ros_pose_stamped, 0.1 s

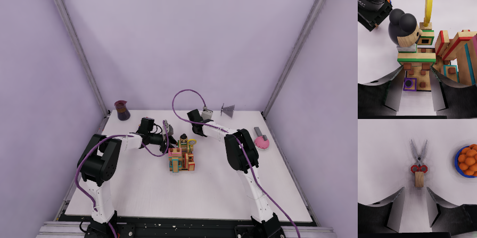R 545 -119 38, 70 -32 -63, -43 -90 -2, 39. L 383 45 99, 6 -96 -29, -100 -6 0, 44. Camera -126 16 825, 70 2 -71, 2 -100 -1
right_pose: {position: {x: 0.5450, y: -0.1187, z: 0.0377}, orientation: {x: 0.880, y: -0.203, z: 0.420, w: 0.087}}
right_gripper: {position: 0.0387}
left_pose: {position: {x: 0.3826, y: 0.0448, z: 0.0987}, orientation: {x: 0.586, y: -0.548, z: 0.434, w: 0.409}}
left_gripper: {position: 0.0445}

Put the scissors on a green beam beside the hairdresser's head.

right_pose: {position: {x: 0.5501, y: -0.1259, z: 0.0310}, orientation: {x: 0.880, y: -0.194, z: 0.423, w: 0.091}}
right_gripper: {position: 0.0375}
left_pose: {position: {x: 0.3854, y: 0.0454, z: 0.0980}, orientation: {x: 0.590, y: -0.548, z: 0.440, w: 0.397}}
left_gripper: {position: 0.0000}
